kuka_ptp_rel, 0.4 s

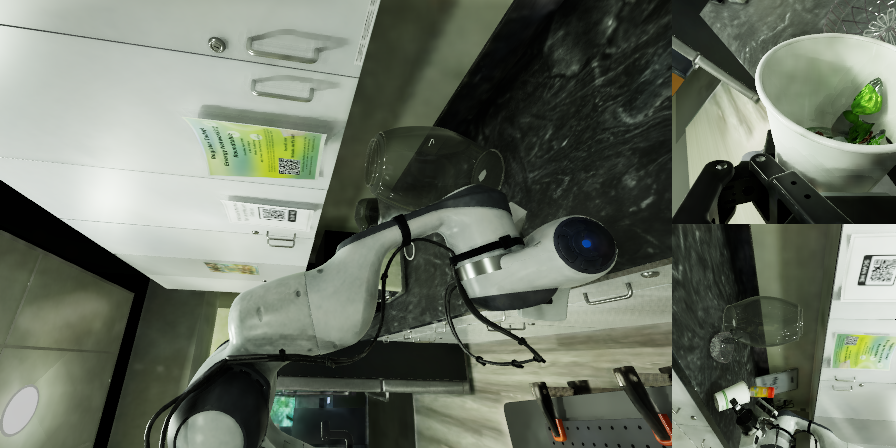R joints -24 23 -10 -140 70 104 62, 415 -20 85, 30 88 -38, 55 -48 -68, 73. Camera 131 -597 552, 54 83 -13, 0 -16 -99

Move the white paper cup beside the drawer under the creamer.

PTP_REL {A1 -0.16, A2 6.72, A3 0.64, A4 7.49, A5 -2.02, A6 -6.67, A7 15.25}
GRIP(74.0)
